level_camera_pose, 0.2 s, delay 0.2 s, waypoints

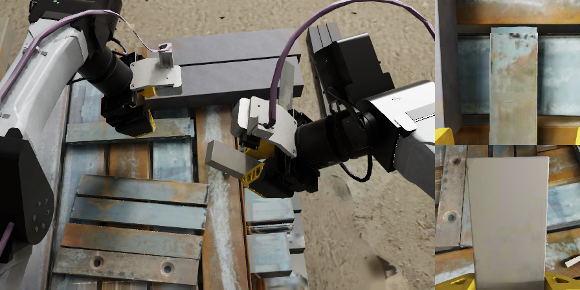R 45 550 285, -73 68 7, 10 2 99, 32. L -120 657 454, 42 91 5, 9 2 -100, 65. Camera 735, 0 86 50, 100 0 0
R511638321427568507510502599032 L470664363542591505509502400065

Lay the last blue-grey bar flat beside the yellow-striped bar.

R511638321427568507510501599000 L464668364542590506509503400066
